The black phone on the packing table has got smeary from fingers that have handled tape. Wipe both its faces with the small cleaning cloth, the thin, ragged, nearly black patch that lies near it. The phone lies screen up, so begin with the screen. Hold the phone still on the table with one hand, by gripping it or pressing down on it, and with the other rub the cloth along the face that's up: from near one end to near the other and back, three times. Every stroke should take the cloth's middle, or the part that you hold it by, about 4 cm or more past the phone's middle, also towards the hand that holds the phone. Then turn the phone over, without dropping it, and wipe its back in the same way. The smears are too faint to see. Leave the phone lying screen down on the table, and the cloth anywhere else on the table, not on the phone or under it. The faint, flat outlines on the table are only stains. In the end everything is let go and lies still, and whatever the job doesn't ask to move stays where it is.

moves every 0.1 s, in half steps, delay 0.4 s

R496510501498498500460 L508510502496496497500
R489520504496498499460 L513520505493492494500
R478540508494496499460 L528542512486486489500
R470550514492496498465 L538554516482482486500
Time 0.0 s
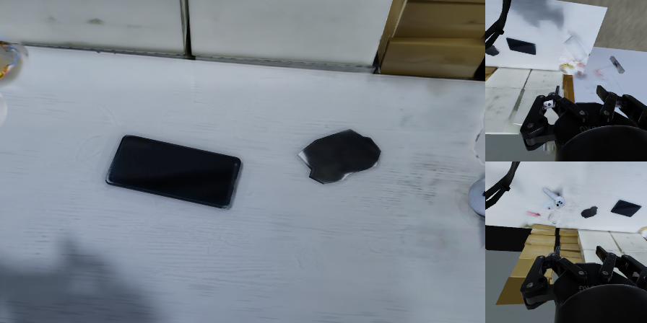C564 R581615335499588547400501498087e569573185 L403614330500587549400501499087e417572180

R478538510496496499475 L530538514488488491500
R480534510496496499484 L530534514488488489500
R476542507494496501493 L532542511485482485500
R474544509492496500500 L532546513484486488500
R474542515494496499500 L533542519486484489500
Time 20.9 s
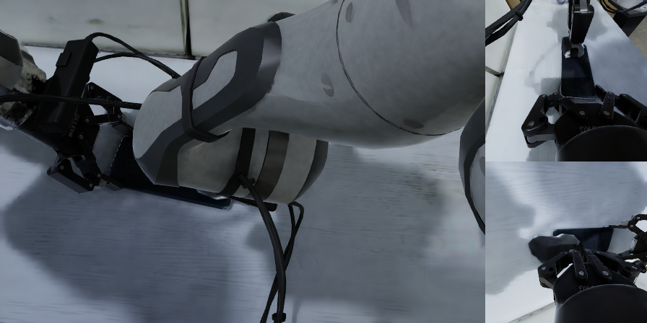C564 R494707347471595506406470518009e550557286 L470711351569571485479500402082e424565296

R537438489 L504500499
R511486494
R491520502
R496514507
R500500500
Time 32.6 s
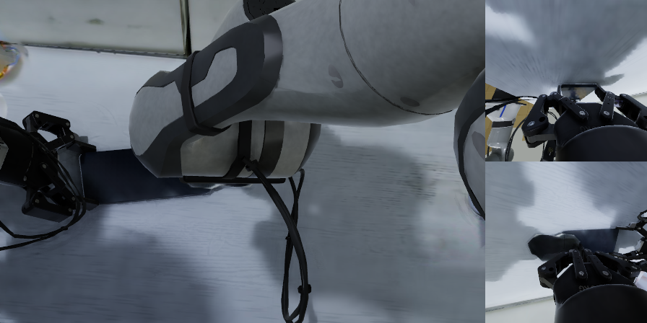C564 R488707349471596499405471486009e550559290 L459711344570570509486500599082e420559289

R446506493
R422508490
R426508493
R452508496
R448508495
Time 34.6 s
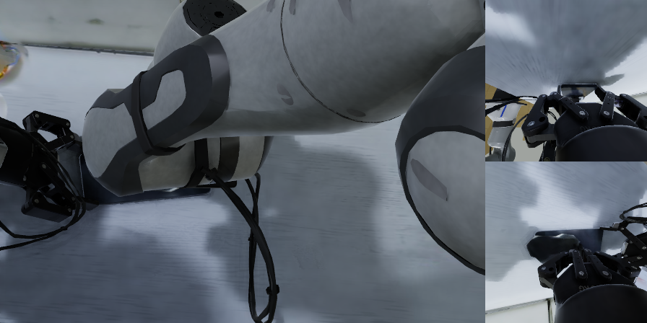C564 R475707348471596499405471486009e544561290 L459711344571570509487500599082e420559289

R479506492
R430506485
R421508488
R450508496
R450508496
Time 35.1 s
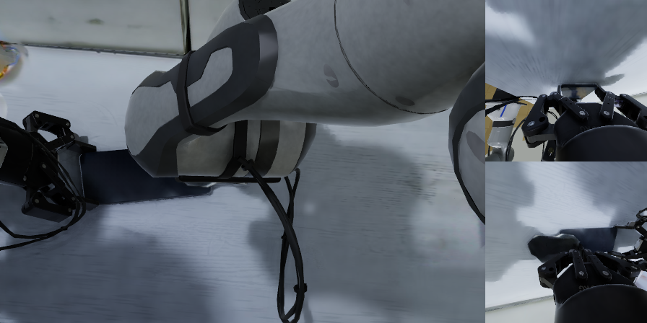C564 R485707349471596499405471486009e549559290 L459711344571570509486500599082e420559289

R438508491
R442504492
R452506494
R458506495
R488506500
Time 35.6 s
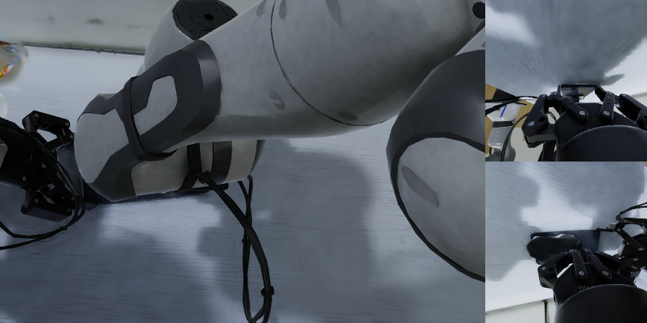C564 R469707346471596499405471486009e542562290 L459711344570570509486500599082e420559289

R532506505
R577506512
R581506511
R553506503
R553508503
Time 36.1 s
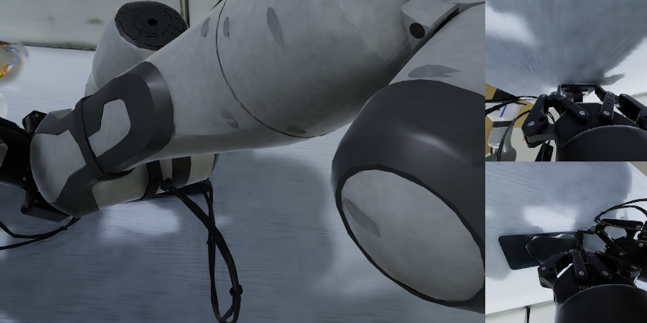C564 R459707345471596499405471486009e537564290 L459711344571570509487500599082e420559289

R562508505
R562508505
R556508504
R549508500
R517508497
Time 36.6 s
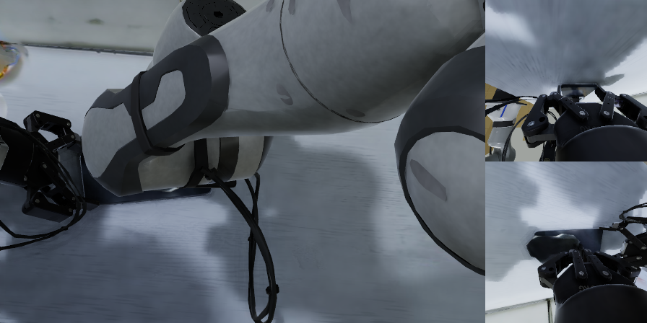C564 R475707348471596499405471486009e544561290 L459711344571570509487500599082e420559289

R475506493
R430506485
R423508486
R448510495
R447510497
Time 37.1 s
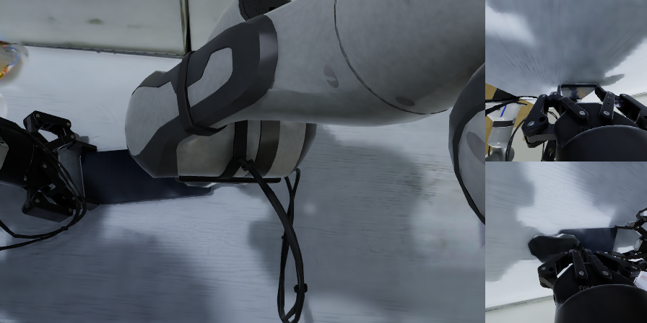C564 R485707349471596499405471486009e549559290 L459711344571570509487501599082e420559289

R438512493
R443510490
R453506490
R460502494
R492500498
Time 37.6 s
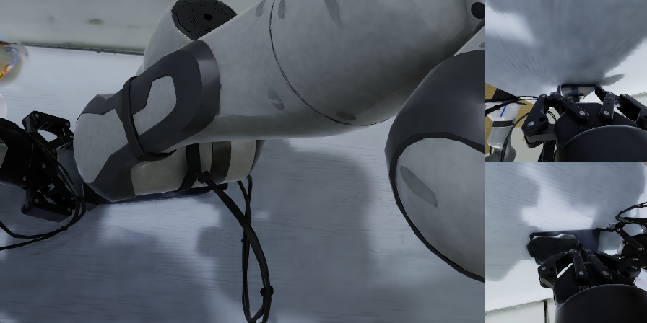C564 R469707347471596500405471486009e542562290 L459711344571570509486500599082e420559289

R531504507
R577506514
R576508510
R551510502
R554508503
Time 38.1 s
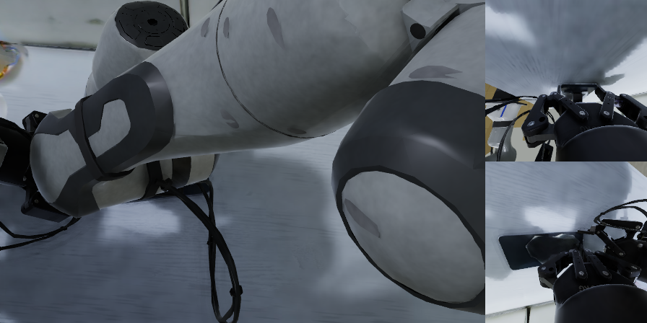C564 R460707345471596499405471486009e537564290 L459711344571570509487500599082e420559289

R566506506
R565506503
R557506502
R545510501
R542498503
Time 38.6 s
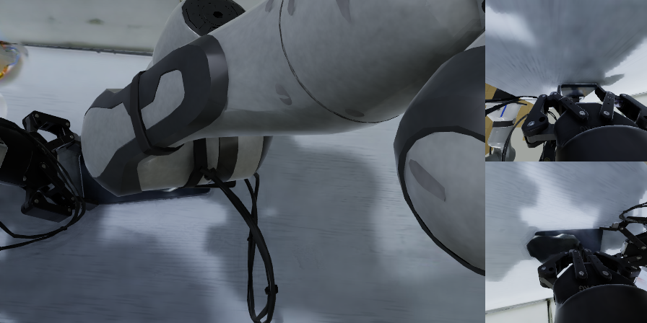C564 R475707348471596499405471486009e544561290 L459711344571570509487500599082e420559289

R532486503
R533450499
R544420505
R536440501
R509486498
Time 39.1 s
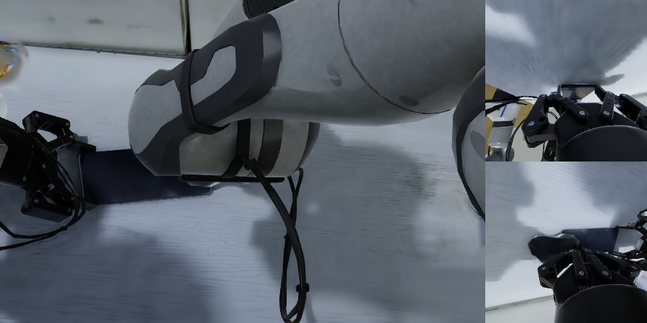C564 R488706349471596499405471486009e550558289 L459711344571570509487500599082e420559289

R488520498
R493514505
R500500500
R500500500
hold
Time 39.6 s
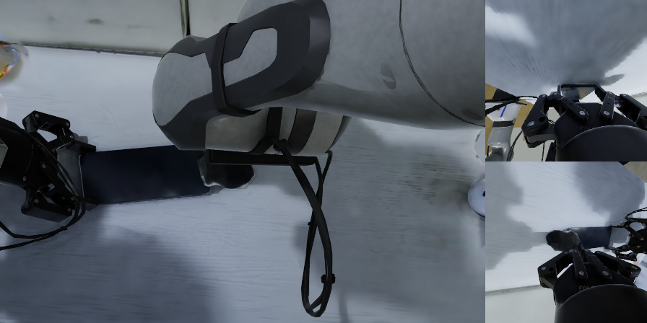C564 R494696349471596499405471486009e555552280 L459711344571570509487500599082e420559289

hold
hold
hold
hold
hold
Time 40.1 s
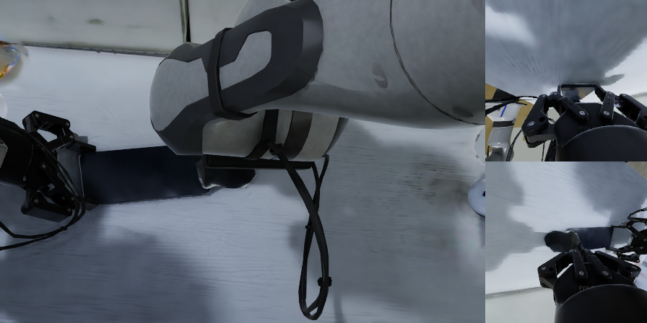C564 R494697349471596499405471486009e554553281 L459711344571570509487500599082e420559289

hold
R513500497 L500500500500498500514
R528500494 L500500500500498500506
R552500486 L500500500500500500506
R563498481 L500498500
R568500477 L492482500
R566500479 L480470498
R565502481 L468452495
R565502481 L463448490
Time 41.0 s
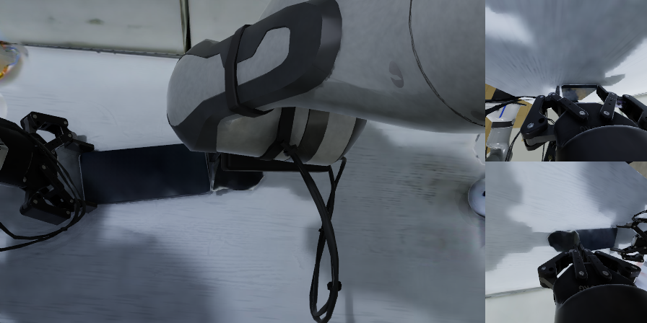C564 R501698348471596499405471486009e556552279 L459711344570571510486500599087e420559289

R555508483 L463440490
R542512486 L465436491
R526512491 L475450493
R519516496 L479456494
R513518497 L481462494
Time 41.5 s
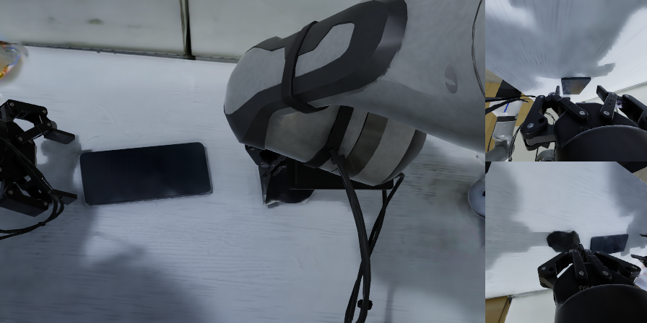C564 R518698344471596499405471486009e560549274 L452702344570570510486500599087e418554281

R511520496 L478456496
R511518496 L483462492
R513520495 L489474494
R514520493 L491480496
R514520493 L491482496
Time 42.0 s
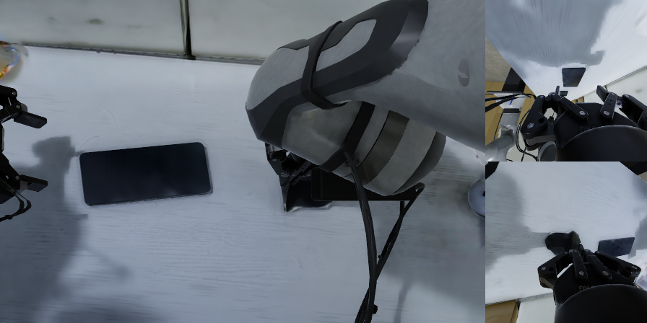C564 R524701342471596499405471486009e561549275 L446690343570570510486500599087e416549269

R516522493 L491484494
R516524491 L495484497
R518524492 L495486497
R518526492 L493484496
R518526492 L495488497
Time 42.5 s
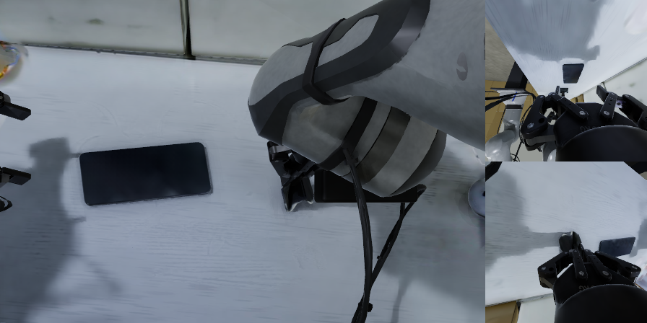C564 R524702342470595500406470486009e561550276 L443684342571570510486500599087e415547263

R518526492 L496494497
R518526492
R518526492
R518526492
R518524492
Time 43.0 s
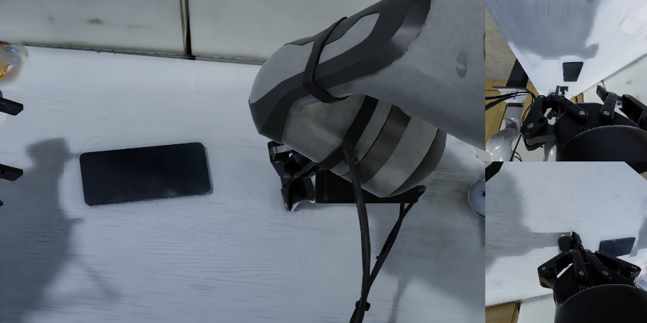C564 R524702342470595500406470485009e561550276 L442681342571570510486500599087e414546260

R518524492
R518524492
R518524492
R518524492499500496540
R518524492499500496540
R518518492499500496540
R518508492496500497531
R519464496498500498523
R511418504500500500514
R517392497500500500505
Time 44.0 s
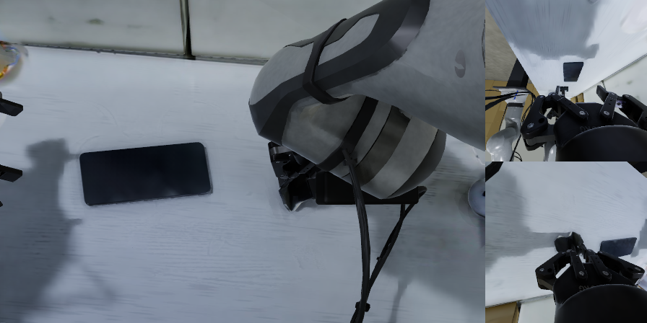C564 R525703342470595500406471485023e561549275 L442681342571570510486500599087e414546260

R522394492
R521418498
R513438499
R507474497
R502492498
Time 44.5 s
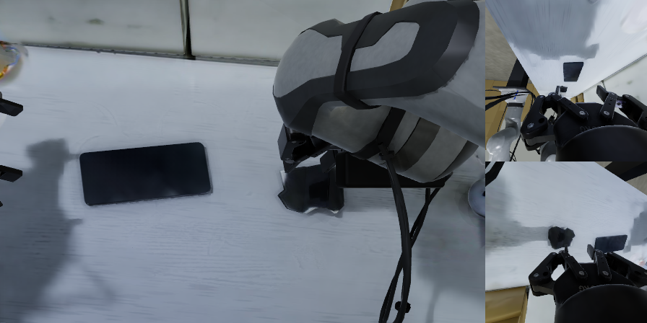C564 R529689342471596500405471485050e562546261 L442681342571570510486500599087e414546260

hold
hold
hold
hold
hold
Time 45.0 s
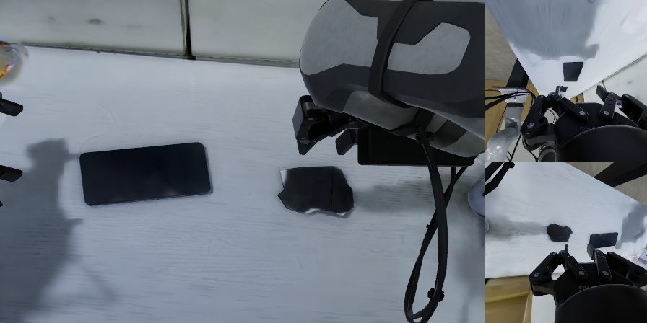C564 R531678342471596500405471486050e563544249 L442681342571570510486500599087e414546260

hold
hold
hold
hold
hold
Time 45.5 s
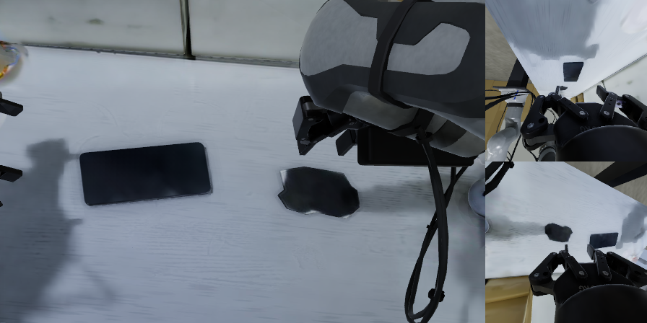C564 R531678342471596500405472486050e563544249 L442681342571570510486500599087e414546260

hold
hold
hold
hold
hold
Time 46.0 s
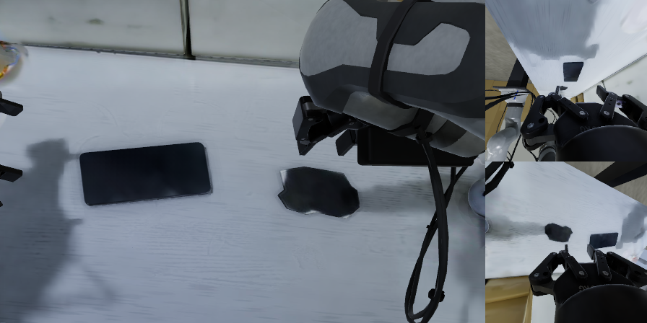C564 R531678342471596499405472486050e563544249 L442681342571570510486500599087e414546260

done
